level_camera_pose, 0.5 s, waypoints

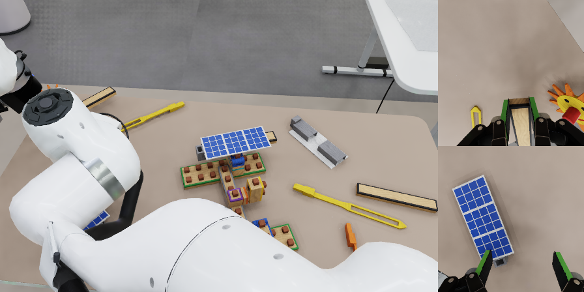R -256 641 395, -8 97 21, 90 -2 44, 88. L -465 674 661, 18 97 18, -72 0 70, 31. Camera 738, 0 77 64, 100 0 0
R436660349492597521590498544088 L384668415518597518428500570031

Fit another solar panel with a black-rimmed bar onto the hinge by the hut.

R424664343486598515571500570088 L384668415518597518428500570000
